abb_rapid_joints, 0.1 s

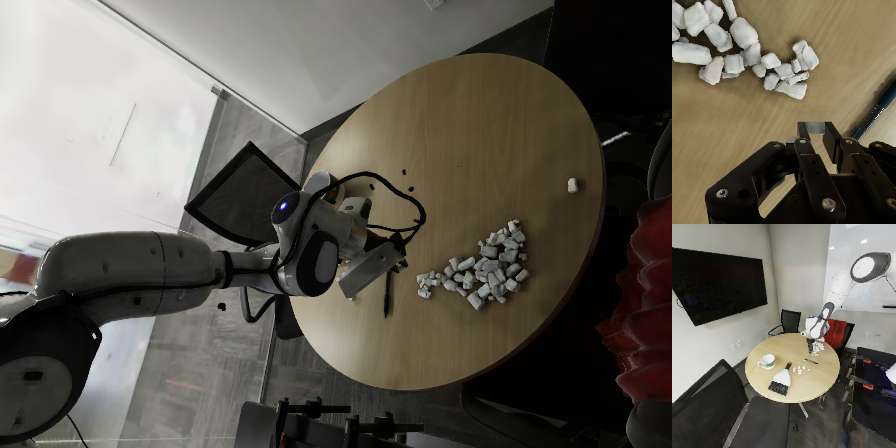R joints -18 45 4 -118 -10 162 -38, 542 -128 57, -1 0 -100, -51 86 0, 20. Camera 291 -615 741, 37 67 -64, 12 -72 -68
MoveAbsJ [-18.4,45.0,4.0,-118.2,-9.8,162.1,-37.8], vmax, fine, tool0;
g_MoveTo 20.0;

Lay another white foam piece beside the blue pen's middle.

MoveAbsJ [-18.4,45.0,4.0,-118.2,-9.9,162.2,-38.2], vmax, fine, tool0;
g_MoveTo 0.0;
